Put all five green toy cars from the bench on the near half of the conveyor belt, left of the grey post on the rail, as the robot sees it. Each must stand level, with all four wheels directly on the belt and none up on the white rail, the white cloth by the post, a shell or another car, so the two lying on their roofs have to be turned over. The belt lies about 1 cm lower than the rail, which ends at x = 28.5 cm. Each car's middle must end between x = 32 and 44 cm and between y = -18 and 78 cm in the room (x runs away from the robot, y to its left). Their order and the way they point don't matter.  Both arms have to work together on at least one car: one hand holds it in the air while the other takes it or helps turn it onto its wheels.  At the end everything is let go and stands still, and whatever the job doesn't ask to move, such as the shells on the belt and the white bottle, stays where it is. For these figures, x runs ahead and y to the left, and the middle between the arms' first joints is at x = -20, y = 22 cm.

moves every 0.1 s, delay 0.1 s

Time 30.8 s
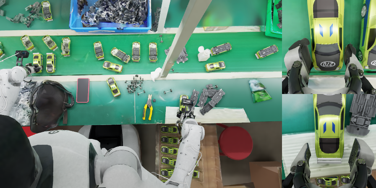C581 R570769267506587550599499488075e533684170 L321773343499587550600500502059e322701234

R500504501501500500460 L501501500500500500511
R500502500500500500460
R500501499500500500460 L501495499
R500501498500500500460 L501489499
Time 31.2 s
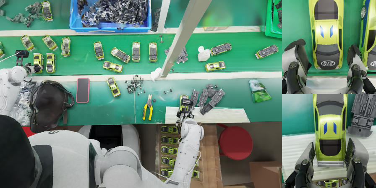C581 R570770267506586550599499488058e533685171 L321773343499587550600500502070e321701234

R500494498500500500460 L499476499
R500486498500500501460 L498466499
R497472502 L498463497
R494462503500499500490 L499466493
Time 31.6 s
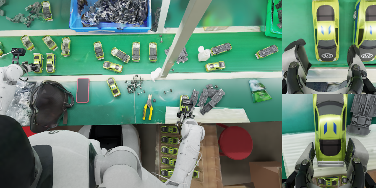C581 R569767267506587550599500488058e533684170 L321763343499587549600500502070e319700233

R474464512500498499490 L499473486500500501540
R457471519500498499490 L500477482501500500540
R439483525501495500490 L500486484500500500536
R434492527501495500490 L498493488500500500517
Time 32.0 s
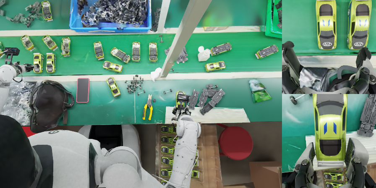C581 R554754274506587550600499490058e534682169 L321752337499587550600500502113e314698228

R430496529500494501490 L499497493500500500507
R430496530501494501490 L498499497
R431496530501493501490
R430497529500493501490
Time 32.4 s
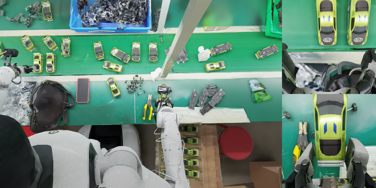C581 R530753283503587550600500495058e537685176 L322751336499586550600500502119e313698226

R431496530501493500490
R430495530501492500490
R430495530501492500490
R431495531501493500490
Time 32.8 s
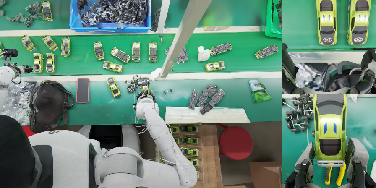C581 R503753294499587549600500503058e542689196 L321751335499587550600500502119e313698226

R431495532501493500490
R429495533501493501490
R428495533502493502490e458536551
R429496532502493502490
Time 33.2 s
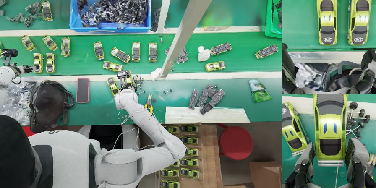C581 R476752306495587549599499512058e532702218 L321751335499587550600500502119e313697226

R430497530501494501490
R431498530500494500490
R431499530500494501490
R431500530501494501490
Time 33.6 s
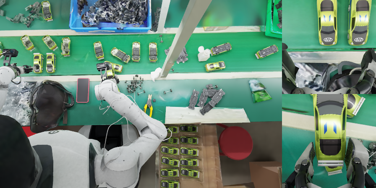C581 R449752318490587549598500520058e513711236 L321751335499587550600500502119e313697226

R432502529501495500490
R432504529500495500490
R433507529500495500490
R434510528500496500490
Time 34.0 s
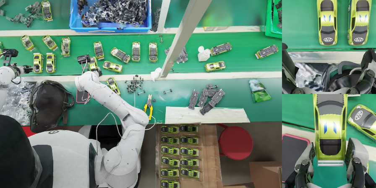C581 R418755331486587548596500528058e487710251 L321751335499587550600500502119e313697226

R442517524500496500490
R449522520500497500490
R466526513
R478526508499499500490
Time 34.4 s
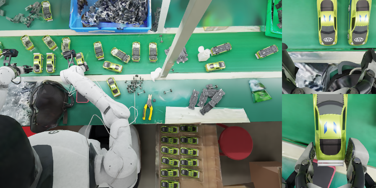C581 R398763340484586548595499532058e467704256 L321751335499587550600500502119e313697226

R491521504
R497514501
R498506501
hold
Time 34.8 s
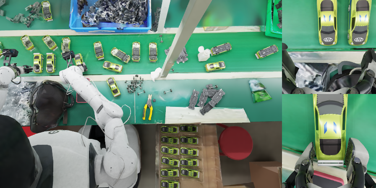C581 R396770341485587547595499532058e461702256 L321751335499587550600500502119e313697226

R498498500
R498498500
hold
hold
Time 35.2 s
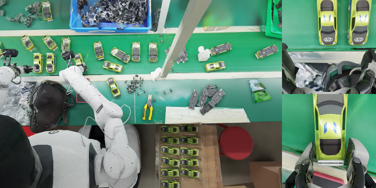C581 R396770341484587548595499532058e460702256 L321751335499587550600500502119e313697226

hold
R500503500
R499506500
R499508500
R499508500501499500490
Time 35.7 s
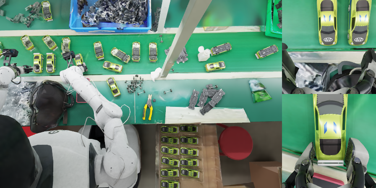C581 R396771341484587547595500532058e460702256 L321751335499587550600500502119e313697226

R500506500
R501505499
R501505498499500500514
R501504498499500500514
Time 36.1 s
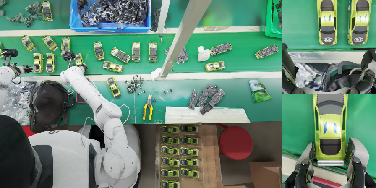C581 R395772342483586549594499533059e459702256 L321751335499587550600500502119e313697226

R501503498499500500511
R500501498
R500495498
R501488499e510498506
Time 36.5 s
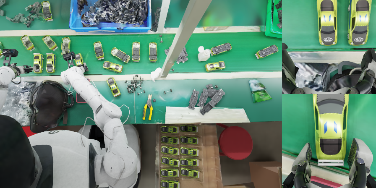C581 R395772341483586547594500533071e461702257 L321751335499587550600500502119e313697226

R502474500e515498509
R503462502
R512464496
R524472488501498500500
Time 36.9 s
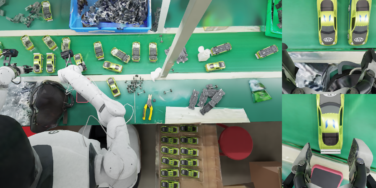C581 R397760340483586547594500533071e469703258 L321751335499587550600500502119e313697226

R542487476
R552493468501497500500
R558499463500496500500
R560501462500496499500
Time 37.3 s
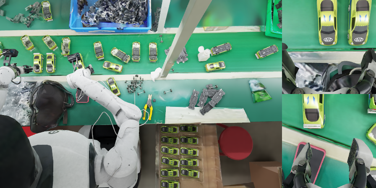C581 R417756328481586547593500537071e491708252 L321751335499587550600500502119e313697226

R560501461500496499500
R560501461499496500500
R556501464499497500500
R553501468500497500500
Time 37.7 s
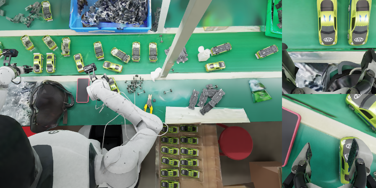C581 R437756315479586546591500542071e512709240 L321751335499587550600500502119e313697226

R542503473
R535504478
R520506486
R511508492
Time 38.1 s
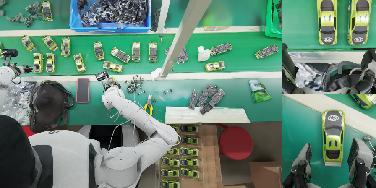C581 R453757305478586545590500544071e528704229 L321751335499587550600500502119e313697226

R504505496
R502502498
hold
hold
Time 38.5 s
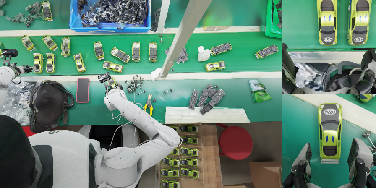C581 R455758304478587545590500544071e530704226 L321751335499587550600500502119e313697226

hold
R501504498
R502508495
R503518493
R504525493
R503525494
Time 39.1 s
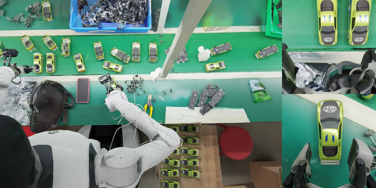C581 R456764302478586546590500544071e530704224 L321751335499587550600500502119e313697226

R501521497
R499514499
R499510499
R499505499500499499460
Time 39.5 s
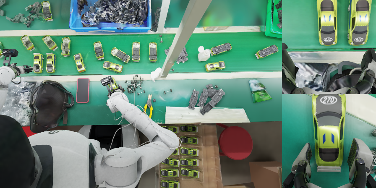C581 R456770302478586545590500543071e529705223 L321751335499587550600500502119e313697226

R499503499500499499460
R500502499500500500460
R501502499499500500460
R501495498499500500460
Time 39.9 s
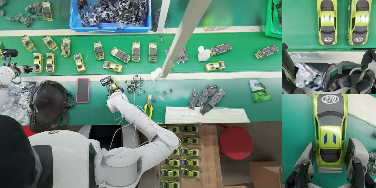C581 R456770302478586546590500544058e529705223 L321751335499587550600500502119e313697226

R501487499
R499472503
R497460506
R488461515502501500490
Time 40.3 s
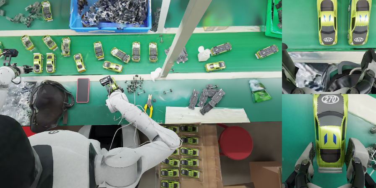C581 R456762301478587544590500544058e528705226 L321751335499587550600500502119e313697226

R481467523
R466475536502502501490
R458482546502504501490
R451490551501504501490
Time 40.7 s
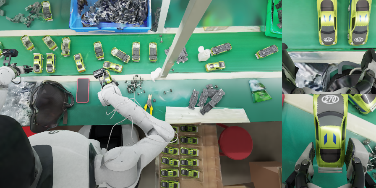C581 R445753313480587545591500541058e518706238 L321751335499587550600500502119e313697226

R450496553501504500490
R451505552501504500490
R453510549500503501490
R463519539500502500490
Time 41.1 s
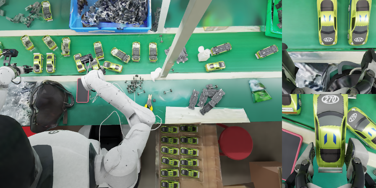C581 R425755334482587546593500536058e497707252 L321751335499587550600500502119e313697226

R470523532500503500490
R481528519
R488528511
R496522505
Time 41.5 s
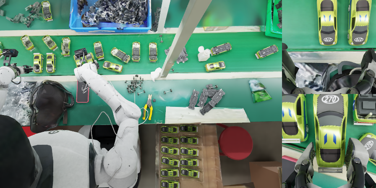C581 R417764343483587547594500534058e483706257 L321751335499587550600500502119e313697226

R498514502
R498506501
hold
hold
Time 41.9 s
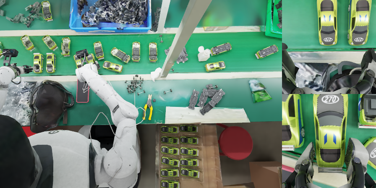C581 R417770343484587547594499534058e480706257 L321751335499587550600500502119e313697226

R499498501
R499498501
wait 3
R499502500
R500505500
R500508499
R501510499499501499490
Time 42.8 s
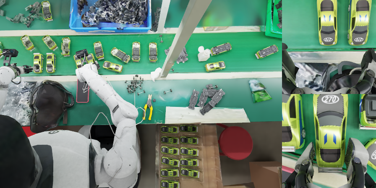C581 R416771344483587547594500534058e479706257 L321751335499587550600500502119e313697226

R500507499
R500504500
R501504499499500500514
R501504499499500500514
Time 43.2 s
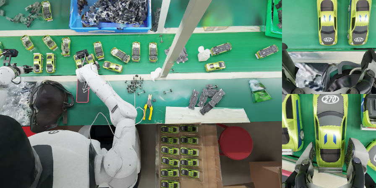C581 R416772344484587547594500533059e478706257 L321751335499587550600500502119e313697226

R501503498499500500511
hold
R501495499
R501490499
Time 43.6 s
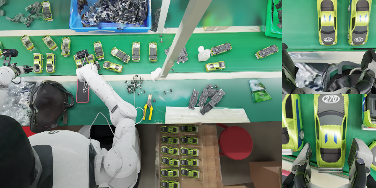C581 R416772344483587546594500533071e478706257 L321751335499587550600500502119e313697226

R501476500
R501465501
R501462499
R501465495
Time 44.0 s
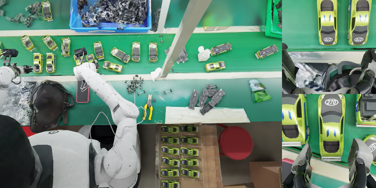C581 R416761343484587546594501533071e482705258 L321751335499587550600500502119e313697226

R501472489501500499540
R501477484501500499540
R501486485500500500537
R501493489500500500518
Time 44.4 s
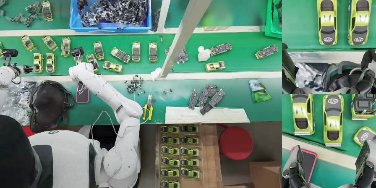C581 R416751338484587546594500533113e485704259 L321751335499587550600500502119e313697226

R501499494500500499507
R501501498
R501502499
hold
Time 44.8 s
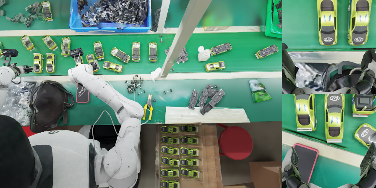C581 R416750336484587547594500533120e487704258 L321751335499587550600500502119e313697226

hold
hold
hold
hold
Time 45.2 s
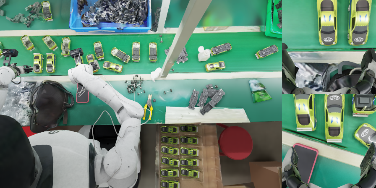C581 R416750336484587547594499533120e487704258 L321751335499587550600500502119e313697226

hold
hold
hold
hold
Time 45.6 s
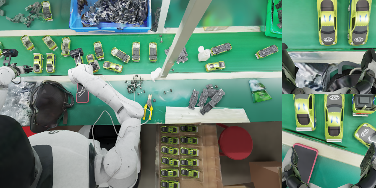C581 R416750336484587546594499533120e487704258 L321751335499587550600500502119e313697226

hold
hold
hold
hold
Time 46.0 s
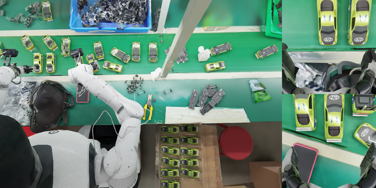C581 R416750336484587546594499533120e487704258 L321751335499587550600500502119e313697226

done
